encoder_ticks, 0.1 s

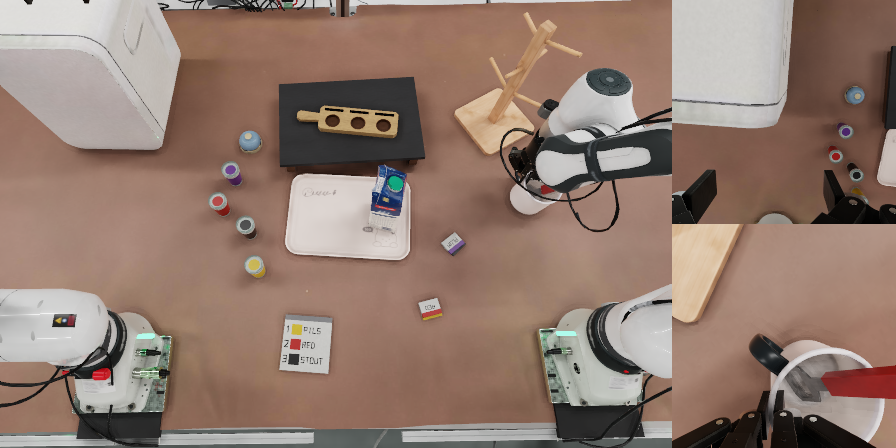R joints 25 -5 -9 -159 -2 153 49, 371 -418 87, -2 -3 -100, -50 -87 3, 8. L joints -1 -5 -6 -91 2 84 -7, 507 485 501, -5 3 -100, 3 -100 -3, 88. Camera -96 26 1037, 35 1 -94, -1 -100 -2
2327,1987,1943,244,2028,3789,2601,8,2042,1996,1982,1010,2071,3001,1967,88

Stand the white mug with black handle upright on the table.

2333,1995,1937,230,2060,3826,2566,4,2043,1992,1983,1001,2072,3009,1968,83
